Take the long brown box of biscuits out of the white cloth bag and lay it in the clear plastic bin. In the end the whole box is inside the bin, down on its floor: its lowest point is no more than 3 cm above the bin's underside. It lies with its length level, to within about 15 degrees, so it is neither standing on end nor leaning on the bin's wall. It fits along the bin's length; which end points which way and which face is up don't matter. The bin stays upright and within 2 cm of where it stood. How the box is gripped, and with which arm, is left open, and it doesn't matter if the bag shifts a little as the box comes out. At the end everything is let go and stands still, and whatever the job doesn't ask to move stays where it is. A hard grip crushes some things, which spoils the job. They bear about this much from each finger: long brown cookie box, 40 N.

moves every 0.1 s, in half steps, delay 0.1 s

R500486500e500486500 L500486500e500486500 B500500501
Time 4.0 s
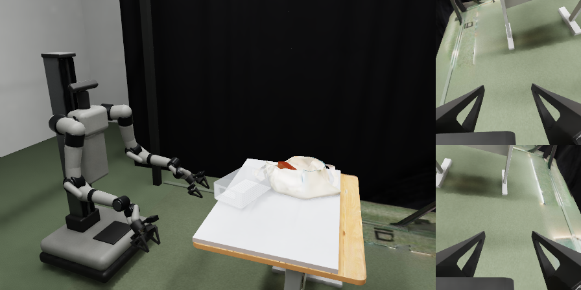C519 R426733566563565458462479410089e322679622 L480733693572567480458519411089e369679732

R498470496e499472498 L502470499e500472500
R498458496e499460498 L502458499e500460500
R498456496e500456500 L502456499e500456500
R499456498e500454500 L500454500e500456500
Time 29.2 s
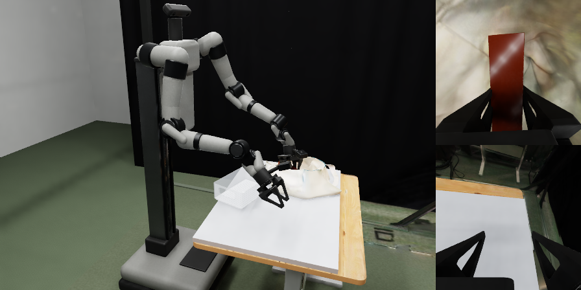C519 R556645509563565458462479410089e453592565 L587664613514594470408500460045e519575671

L504408498
L506386500
L509376501
L493384494498518496500
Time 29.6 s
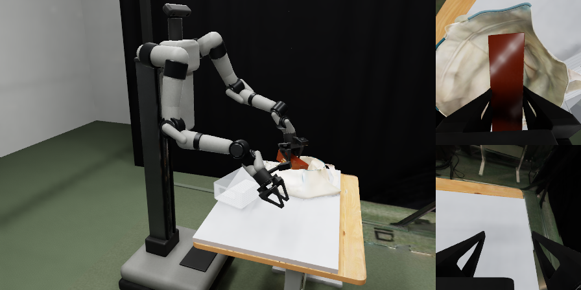C519 R556645509563565458462479410089e453592565 L586645613513594470408500460045e521570680

L479396485498534496500
L452420479500540500500
L439434474501538497500
L424458463499538498500
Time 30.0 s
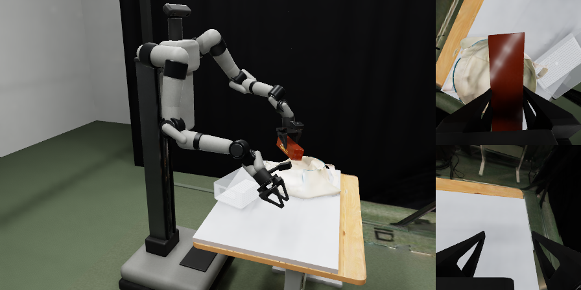C519 R556645509563565458462479410089e453592565 L578629609506594467401501484045e524562687

L414478460498540501500
L412490461500540500500
L416490460499540498500
L418486454497540497500
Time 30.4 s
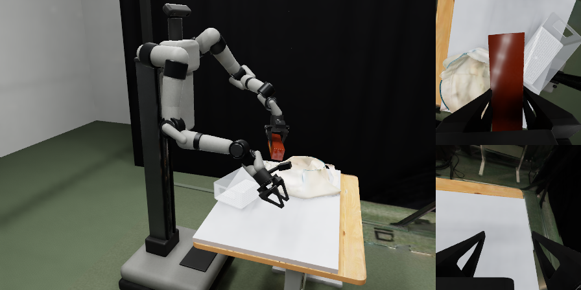C519 R556645509563565458462479410089e453592565 L559628601495594467401499511045e525557690

L417488457497540497500
L414492456497540499500
L413494454497540499500
L417508452497540497500
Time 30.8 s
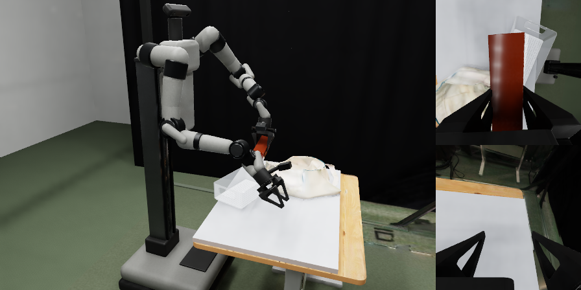C519 R556645509563565458462479410089e453592565 L541629595487594470407499537045e526556687

L422524453497540499500
L441552464498538501500
L465570478497534499500
L484562487497520499500
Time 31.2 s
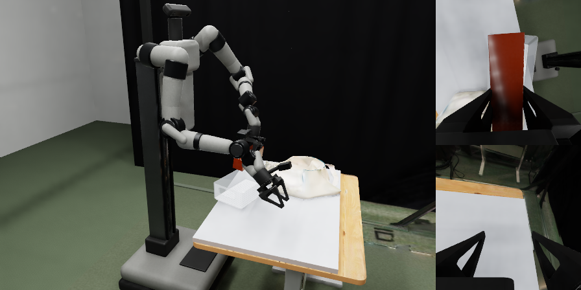C519 R556645509563565458462479410089e453592565 L530638588481594473420501560044e526558682

L484550494499508503500
L491522493
L494502492
L499494492
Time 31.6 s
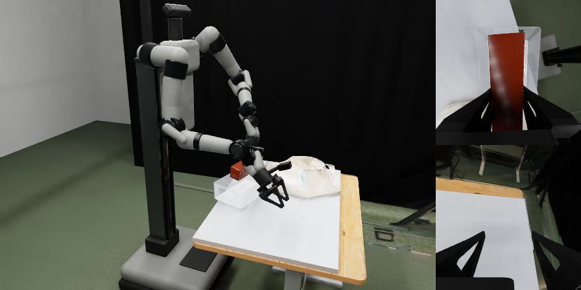C519 R556645509563565458462479410089e453592565 L528646589478594474421498562044e524561680

L499494492
L499492492
L500494494
L500496496
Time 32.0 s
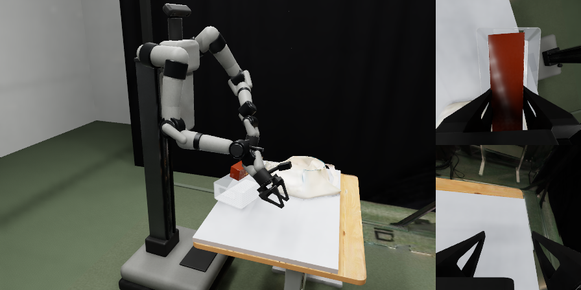C519 R556645509563565458462479410089e453592565 L528645588478594474422499562044e524561680

L501496497
L502496499
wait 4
L499518498
L497538497500498500500
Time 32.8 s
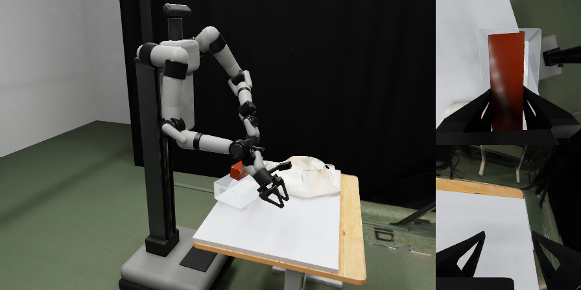C519 R556645509563565458462479410089e453592565 L528645587479594473422501563044e524563679

L492564497500496500500
L488580497501494502500
L489576494
L492564490
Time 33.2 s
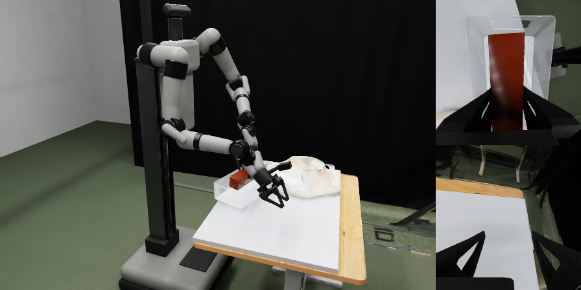C519 R556645509563565458462479410089e453592565 L526660587479594474421500561044e521568676

L496546491
L497534493
L498520494
L500514494
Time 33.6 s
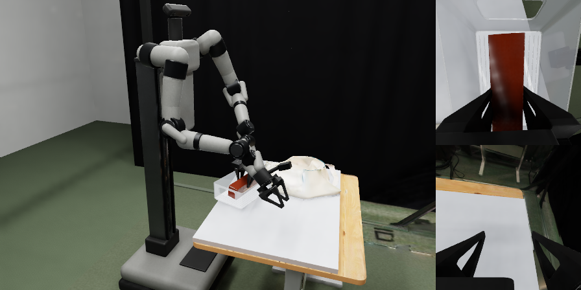C519 R556645509563565458462479410089e453592565 L525668586479594473421500561044e518572672

L503506497
hold
hold
hold
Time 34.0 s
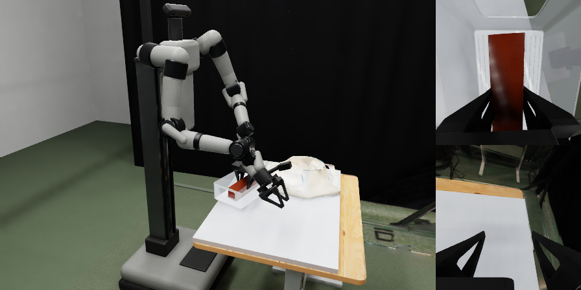C519 R556645509563565458462479410089e453592565 L526669586479594473421500561044e517573671

L501498497500496500527
L499498498500498500527
L500500500500498500517
hold
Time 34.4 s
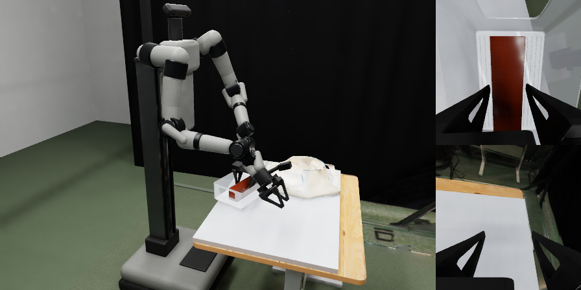C519 R556645509563565458462479410089e453592565 L526669585480594472421501561069e517573671

hold
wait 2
L501482502
L501464502
L498440501
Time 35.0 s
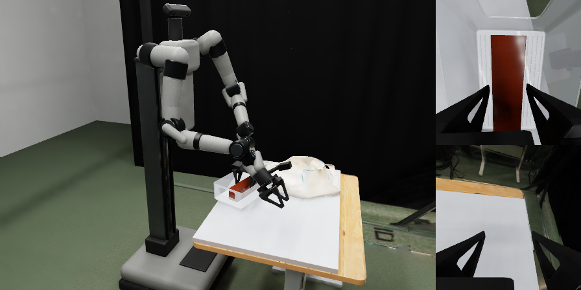C519 R556645509563565458462479410089e453592565 L526666585480594471419501559069e518572673

L500426506
L498418510
L498414510
L498412510
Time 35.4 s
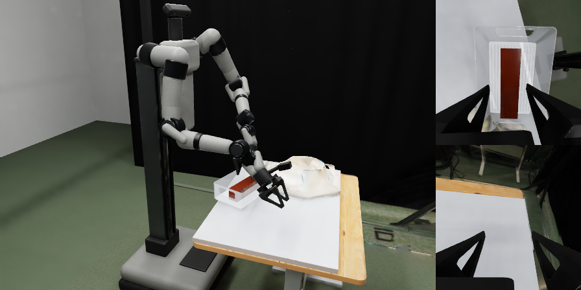C519 R556645509563565458462479410089e453592565 L527650584481594471419502559069e522566677

L496412510
L498448510
L498486510
L491506510
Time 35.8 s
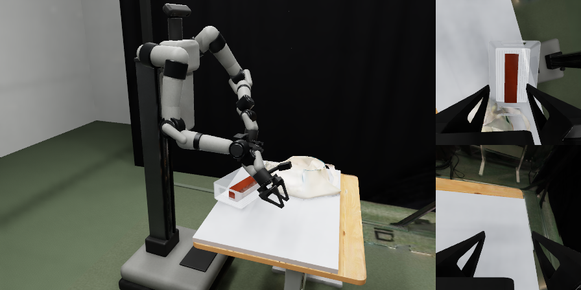C519 R556645509563565458462479410089e453592565 L527637583482594470420504560069e525560680

L489506511
L489504511
L489504511
L494502507
hold
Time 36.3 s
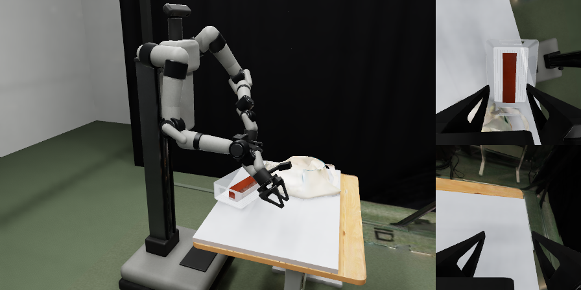C519 R556645509563565458462479410089e453592565 L526638585481594471420502560069e525560680

hold
hold
hold
hold
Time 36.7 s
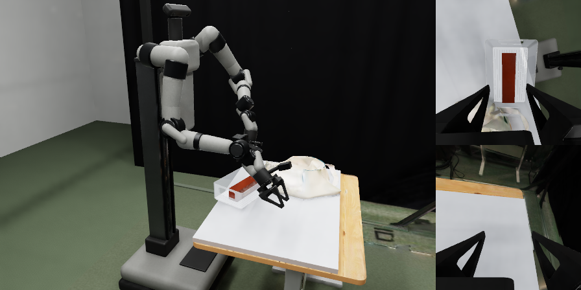C519 R556645509563565458462479410089e453592565 L526638585480594472420501560069e525560680

hold
hold
hold
hold
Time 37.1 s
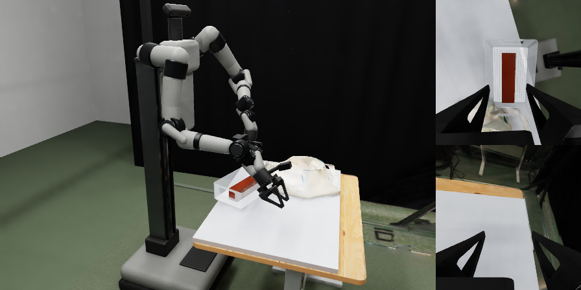C519 R556645509563565458462479410089e453592565 L526638585480594472420501560069e525560680

hold
hold
hold
hold
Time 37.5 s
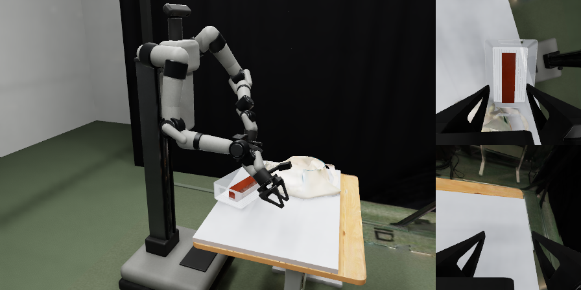C519 R556645509563565458462479410089e453592565 L526638585480594472420501560069e525560680

hold
hold
hold
hold
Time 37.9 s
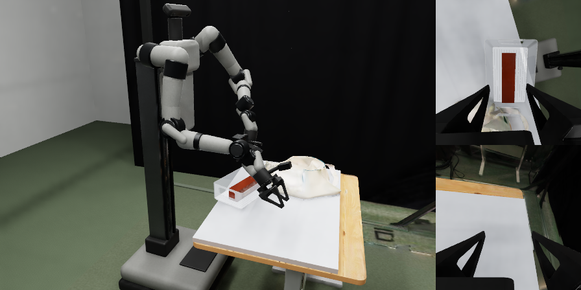C519 R556645509563565458462479410089e453592565 L526638585480594472420501560069e525560680

done
